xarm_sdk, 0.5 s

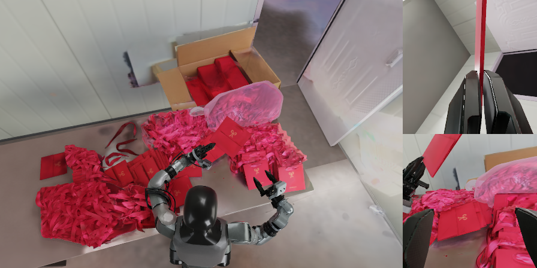R 253 -247 230, 81 59 7, 59 -79 -20, 66. L 377 -23 257, 34 -76 55, 63 -25 -73, 3. Camera -105 12 1186, 50 3 -87, 9 -100 2
right.set_servo_cartesian([252.6, -246.9, 229.5, -70.8, -77.8, -72.9])
right.set_gripper_position(686)
left.set_servo_cartesian([376.9, -23.5, 256.9, -52.9, 23.2, -139.0])
left.set_gripper_position(35)

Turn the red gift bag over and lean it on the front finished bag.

right.set_servo_cartesian([268.0, -206.4, 282.4, -38.4, -64.3, -96.2])
right.set_gripper_position(548)
left.set_servo_cartesian([368.3, -34.1, 297.8, -30.9, 12.2, -127.9])
left.set_gripper_position(0)
